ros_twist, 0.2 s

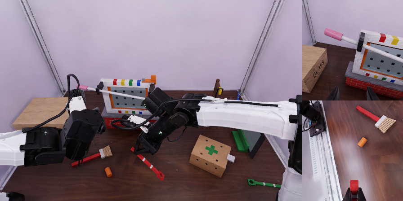R 177 37 172, -9 64 -76, 90 -27 -33, 9. L 271 196 258, 97 11 -20, 14 -98 13, 38. Camera -158 -20 663, 77 2 -64, 2 -100 -1

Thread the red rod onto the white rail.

right_twist: {linear: {x: 0.000, y: 0.000, z: 0.000}, angular: {x: -0.01, y: 0.00, z: 0.01}}
right_gripper: {position: 0.000}
left_twist: {linear: {x: -0.030, y: -0.016, z: -0.008}, angular: {x: 0.61, y: 0.08, z: -0.24}}
left_gripper: {position: 0.038}
